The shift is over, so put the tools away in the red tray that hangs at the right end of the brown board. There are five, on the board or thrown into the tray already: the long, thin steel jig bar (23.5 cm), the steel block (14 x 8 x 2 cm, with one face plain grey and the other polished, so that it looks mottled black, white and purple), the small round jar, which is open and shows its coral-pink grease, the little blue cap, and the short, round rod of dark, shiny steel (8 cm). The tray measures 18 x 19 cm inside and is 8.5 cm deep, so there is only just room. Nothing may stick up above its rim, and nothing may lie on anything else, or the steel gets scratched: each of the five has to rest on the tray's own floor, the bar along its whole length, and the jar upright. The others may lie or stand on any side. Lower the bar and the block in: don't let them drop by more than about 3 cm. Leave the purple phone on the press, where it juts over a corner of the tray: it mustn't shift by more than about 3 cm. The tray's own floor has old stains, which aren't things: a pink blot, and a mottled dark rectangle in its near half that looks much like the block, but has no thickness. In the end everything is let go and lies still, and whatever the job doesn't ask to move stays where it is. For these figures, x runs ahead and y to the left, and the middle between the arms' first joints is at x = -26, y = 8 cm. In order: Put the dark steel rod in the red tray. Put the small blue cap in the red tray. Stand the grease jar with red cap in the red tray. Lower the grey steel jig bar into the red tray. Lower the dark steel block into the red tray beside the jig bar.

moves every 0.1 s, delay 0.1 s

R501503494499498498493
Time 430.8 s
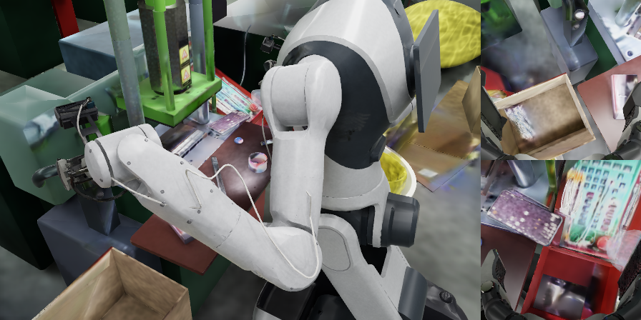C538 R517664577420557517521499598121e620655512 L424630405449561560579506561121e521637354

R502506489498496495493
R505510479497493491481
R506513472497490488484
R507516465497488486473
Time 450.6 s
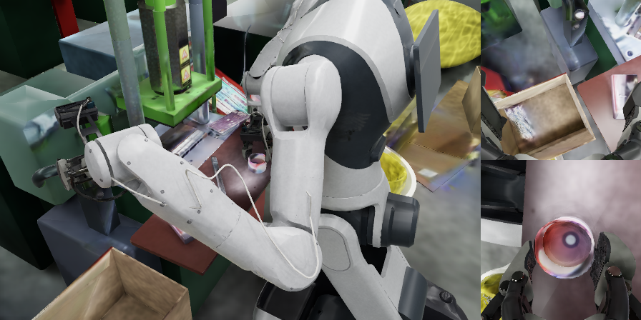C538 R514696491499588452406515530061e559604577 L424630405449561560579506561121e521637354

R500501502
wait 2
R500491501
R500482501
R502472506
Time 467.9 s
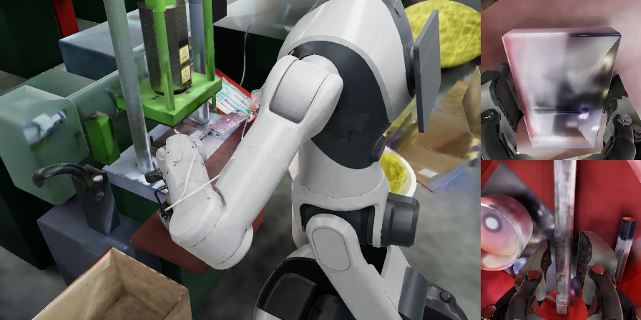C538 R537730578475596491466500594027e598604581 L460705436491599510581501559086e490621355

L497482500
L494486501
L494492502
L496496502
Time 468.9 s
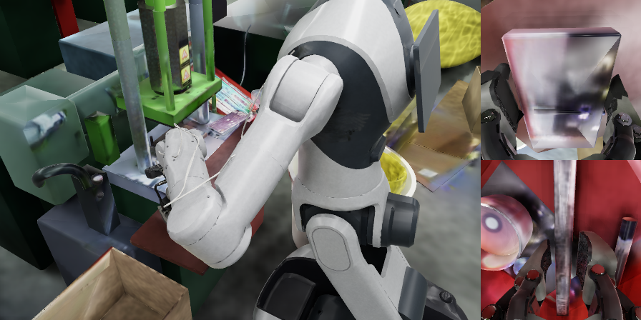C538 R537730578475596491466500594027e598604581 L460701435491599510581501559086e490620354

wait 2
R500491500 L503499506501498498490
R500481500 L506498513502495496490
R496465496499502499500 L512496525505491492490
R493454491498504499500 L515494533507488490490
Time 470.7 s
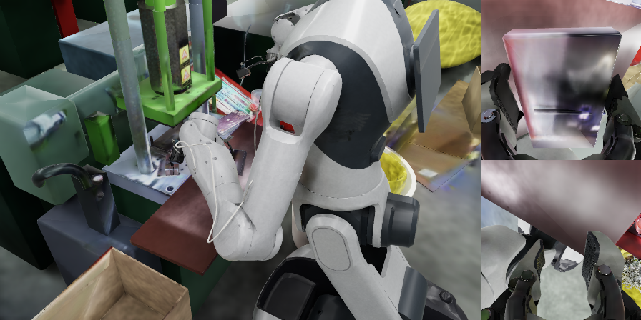C538 R520670534478589459513544589042e608595580 L486692488515579559518439577086e508649376

R485482458491507500500 L523492542515488494490
R486495463494504500500 L524492543515489495490
R490509471496501500500 L522494536513492495490
R492518477 L519494529511494496490
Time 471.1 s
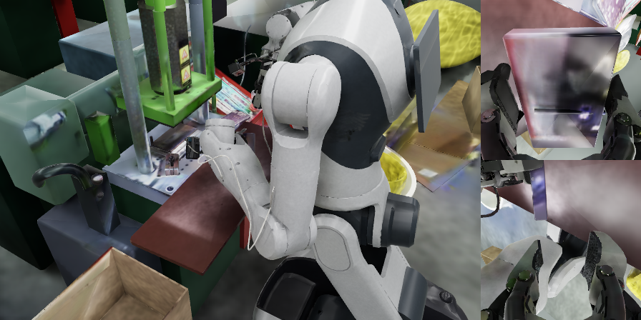C538 R513663520473583452522554581045e602596581 L493689505508564576502423564086e526656385

R497514487 L513497516506497498490e523502512
R500505494 L510498507e512501507
L505498503
L503498502
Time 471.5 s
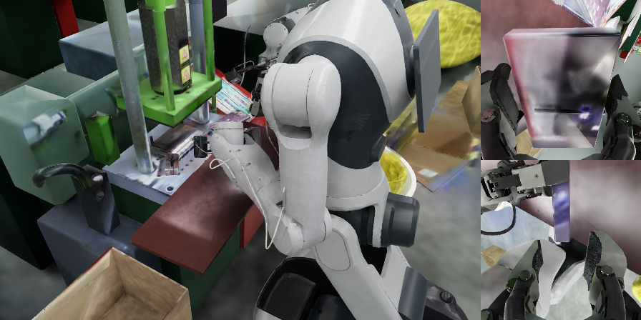C538 R511667515473583451521555581045e597598582 L496689510506559581497419559086e534657389

L504497502
L504498502
L503498502
L502498501
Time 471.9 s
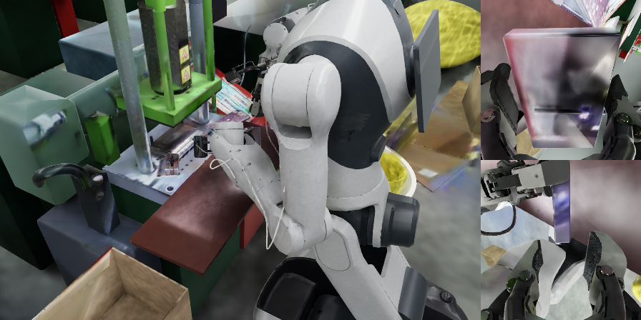C538 R511667515473583451521555581045e597598582 L496688510506559581497419559086e534657389

hold
hold
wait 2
R497509494
R493518487
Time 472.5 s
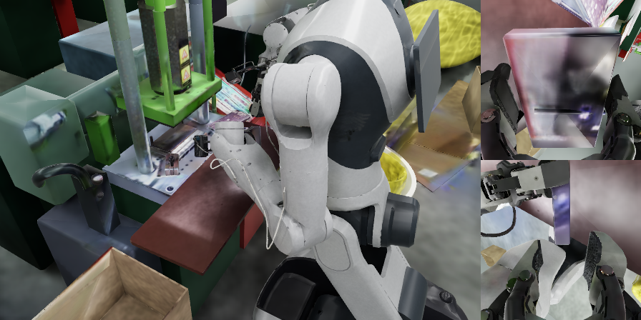C538 R511668515473583451521555581045e595599582 L497688510507558581497419559086e534657389

R494526481
R493529480
R496523484
R498516489
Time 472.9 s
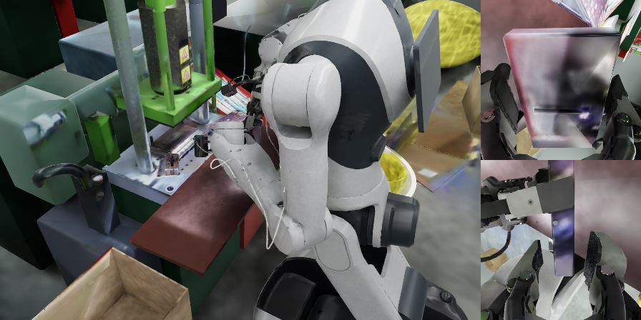C538 R507677509472583451521555581045e587602582 L497688510507558581497419558086e534657389

R499509495500500500460
R500504498500500500460
R500501499500499500468
R500501500501499500478
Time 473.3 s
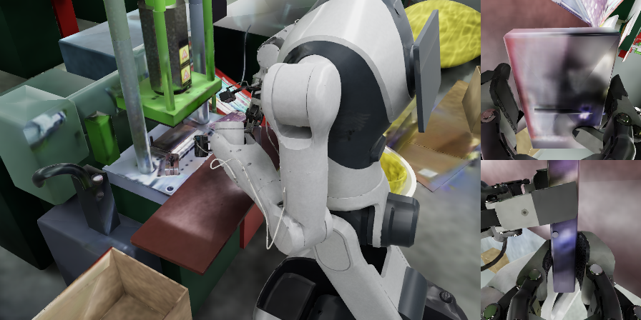C538 R507680507473583451521555581023e585604582 L497688510507558581497419559086e534657389

R500501500501500500478
R500500500500500500478
hold
hold
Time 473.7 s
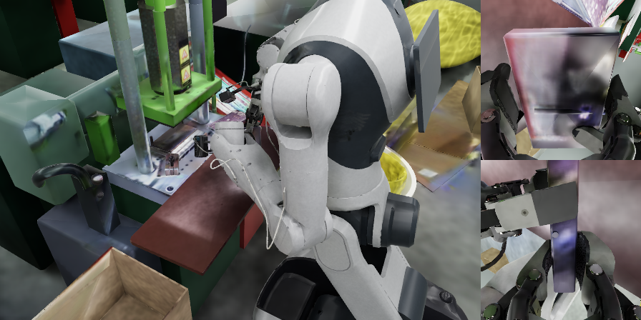C538 R507680507473583451521555581023e584604582 L497688510506558581497419559086e534657389

L500500500500500500527
L500499500500500500527
L500495492500500499523
R499498499 L498495483498499499506
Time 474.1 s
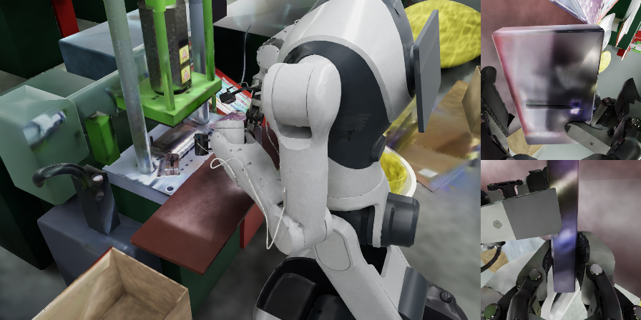C538 R507681507474583451522554581023e584604582 L497686510507557582497418557109e534657388

R499498499 L497490473
R499498499 L497485467
L497487469
L497491474
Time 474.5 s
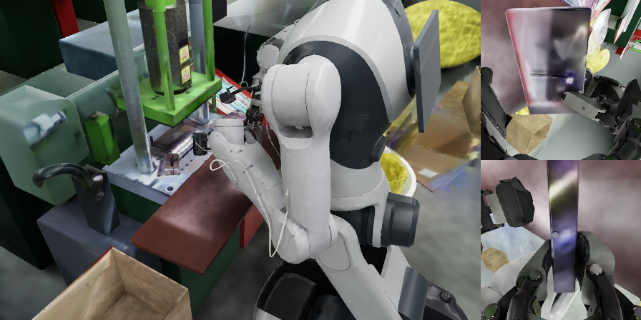C538 R507681507473583451521554581023e584604582 L497679501508557582497418557111e535655382

L498498485e508496493
L498504493e506499499
L498505497
L498505497
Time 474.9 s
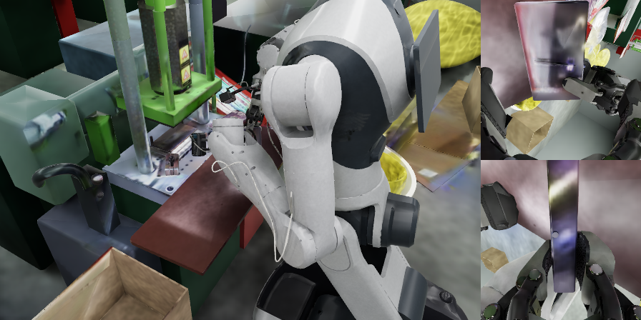C538 R507681507473583451521554581023e584604582 L497676497508557582497418558111e537653379

L498505497
L498505497
L498504497
L498503498
L499502499
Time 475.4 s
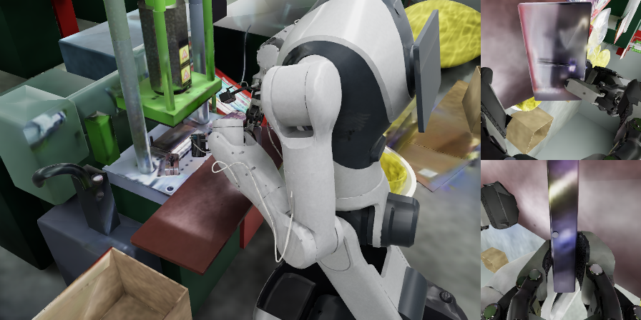C538 R507681507473583451521555581023e584604582 L497677496507558581497419558111e537653379

hold
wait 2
R505501508502499500490
R509501516504498501490
R516502530506496501490
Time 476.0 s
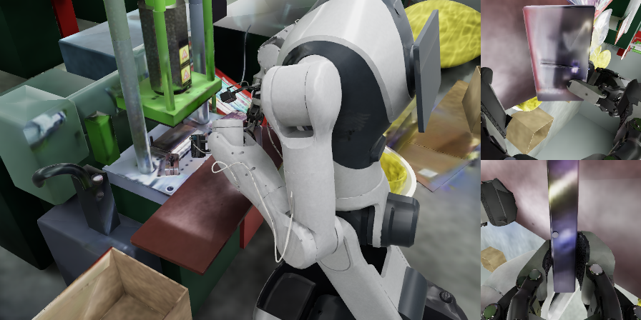C538 R508681508473584452519553582023e586604582 L497678496507558581496419558111e537653379

R520503539507495502490
R521504545508495502490
R522503546508494502490
R522502546508494503490
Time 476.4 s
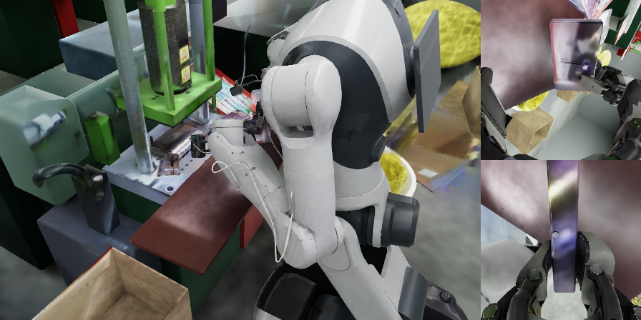C538 R516682522475587458509545589023e598599582 L496678496507558581496419558111e537653379

R522502547508494503490
R521502544507495503490
R519503542507496503490
R517503538507497502490
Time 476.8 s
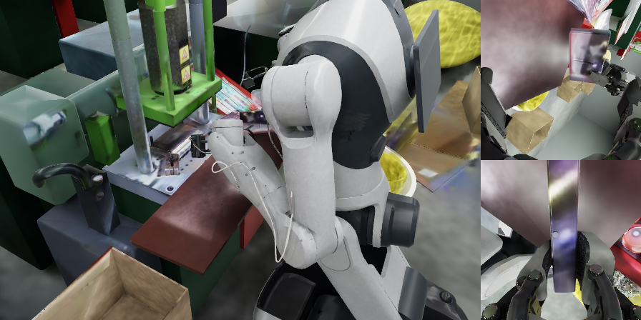C538 R525682539475590464496536593023e613597578 L496678496507558581496419558111e537653379

R517503535506497502490
R518502539506495503490
R520503544507495504490
R519505548508495504490
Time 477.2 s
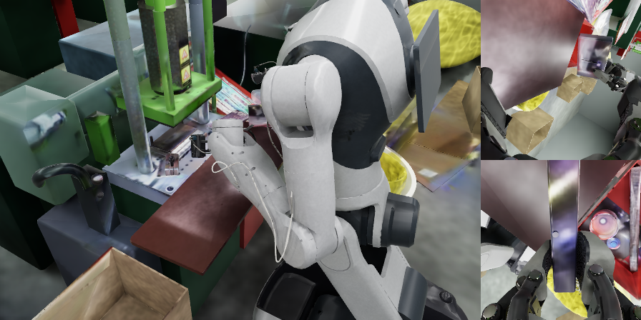C538 R532683553474592470485527595023e622595574 L496678496507558581496419558111e537653379

R519506548507495504490e515489491
R517510548508495503490e508489495
R518516547509495501490
R512525542509496501490
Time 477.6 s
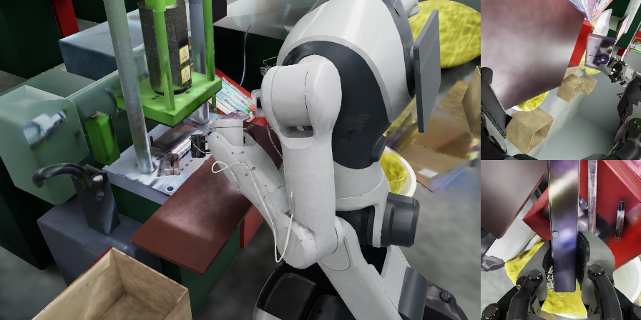C538 R539685571471593478473515595023e627592571 L496678496507558581496419558111e537653379

R504530540510497502490
R502538528508498501490
R498542518505499502490
R499538508
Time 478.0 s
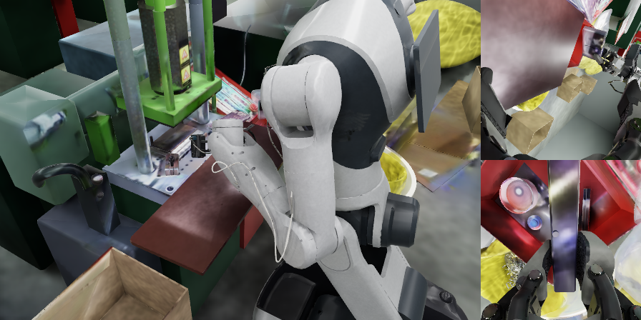C538 R541698585468594488469501595023e624594573 L496678496507558581496419558111e537653379

R501531503
R501517500
R501507501
R500502502
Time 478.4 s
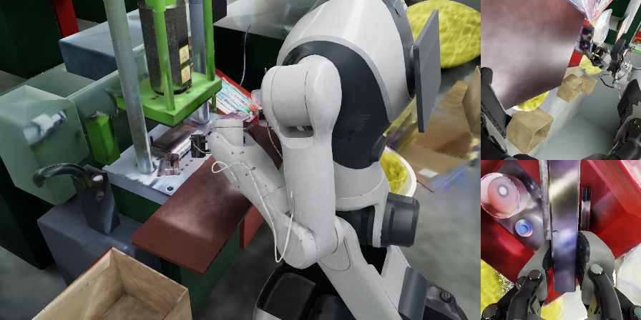C538 R541707586468594489468501595023e619596576 L496678496507558581496419558111e537653379

R500501502
R500501501
R500502502
hold
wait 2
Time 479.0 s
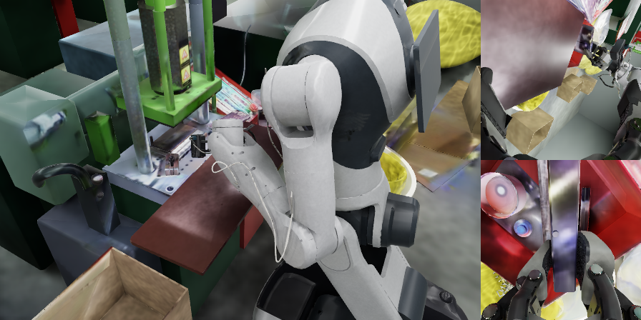C538 R541707586468594489469500595023e618597576 L496678496507558581496419558112e537653379

hold
R499511500
R499521500
R501524498
R501521498
R500514499
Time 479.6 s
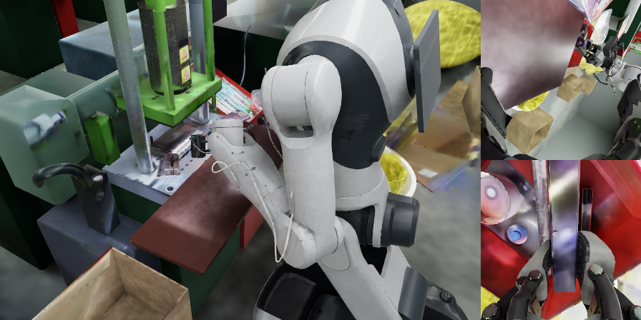C538 R540715586468594490469500595023e615599577 L496678496507558581496419558112e537653379

R500509500
R500505500501500500514
R501502500501500499513
R501501499500500499510
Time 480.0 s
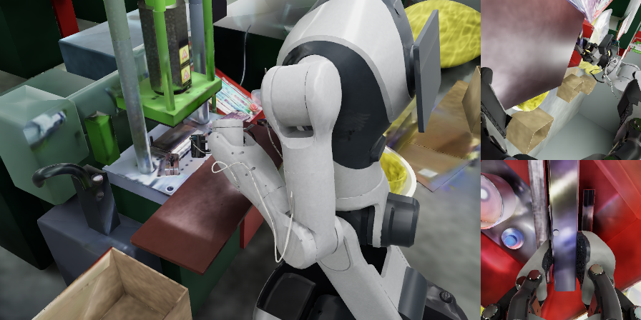C538 R540718587468594490469499595029e612600578 L496678496507558581496419558112e537653379

R502501499
R502501499
R502501499
R502501499
hold
R501495500
R501490500
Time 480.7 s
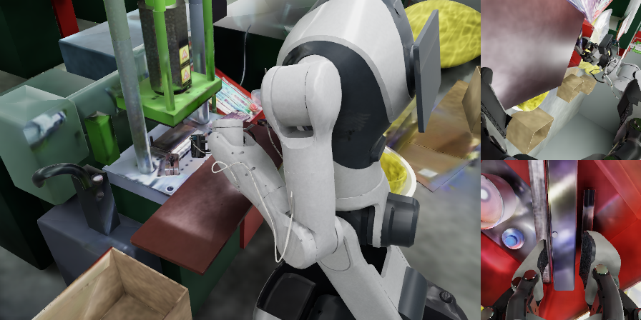C538 R540718586469594490469500595034e613600578 L496678496507558581496419558112e537653379

R500481502
R501476503
R500475503
R500476502500501502500
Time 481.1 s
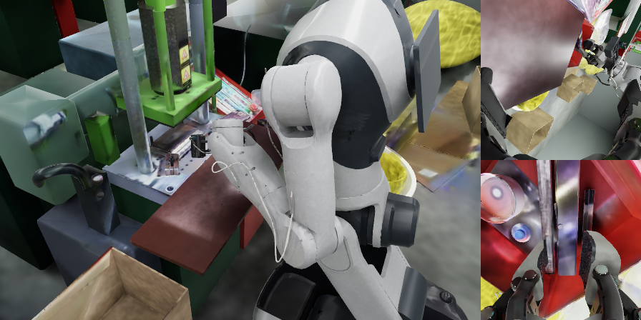C538 R540711586469595490468500595034e616598577 L496678496507558581496419559112e537653379

R499476500499501504511
R499476499499501505511
R496475494497501509522
R493473489496500513517
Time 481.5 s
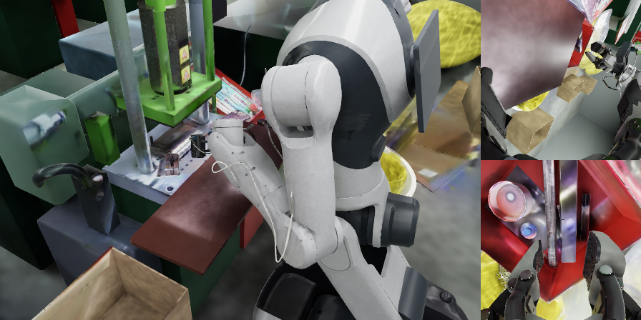C538 R539701584463592488468500595047e622594574 L496678496507558581496419559112e537653379

R495479490496501513519
R497485492497501511511
R501494496498501505506
R503499500
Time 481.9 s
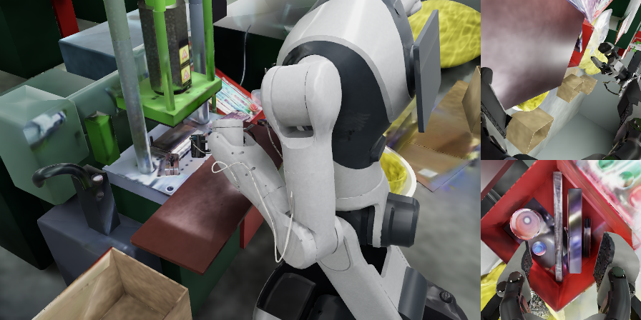C538 R536693580448584483469499595068e628592570 L496678496507558581496419559112e537653379

R503500501
R502500502
R502501502
R502501501
R502500501
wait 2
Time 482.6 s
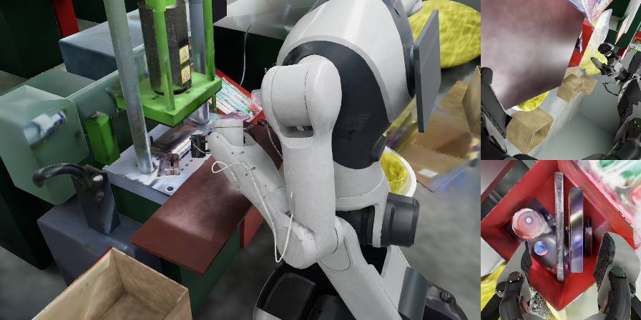C538 R536693580448583483469500595069e628592570 L496678496507558581496419559112e537653379

hold
hold
hold
hold
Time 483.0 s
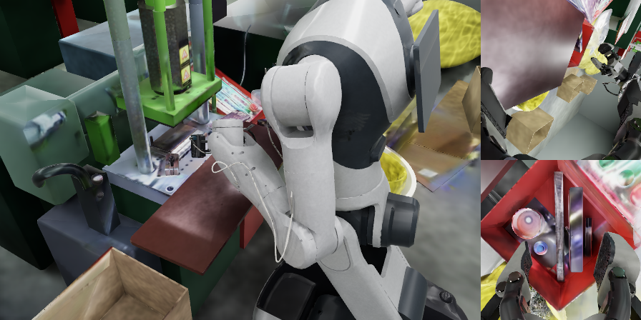C538 R536693580448584483469500595069e628591570 L496678496507558581496419559112e537653379

hold
hold
hold
hold
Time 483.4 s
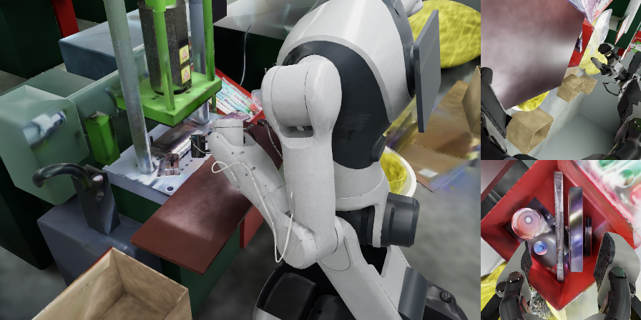C538 R537693580448584483469500595069e628591570 L496678496507558581496419559112e537653379

hold
hold
hold
hold
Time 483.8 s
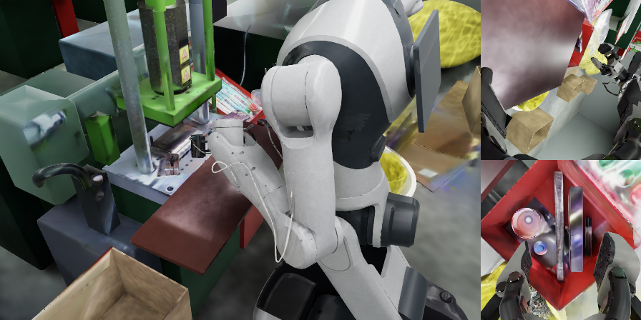C538 R537693580448584483469500595069e628591570 L496678496507558581496419559112e537653379

done
